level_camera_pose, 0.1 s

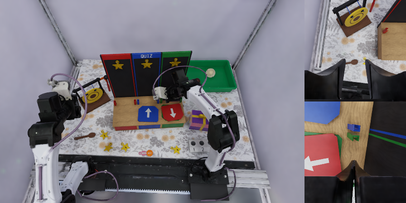R 100 860 532, -48 84 25, -15 -36 92, 0. L -342 698 378, -7 59 81, 100 0 8, 40. Camera 999, 0 86 51, 100 -1 0
R525715383452584525485464592000 L414674345493559581600500508040

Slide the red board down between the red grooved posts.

R523715382449584520483467593000 L414674347492558581600500510040
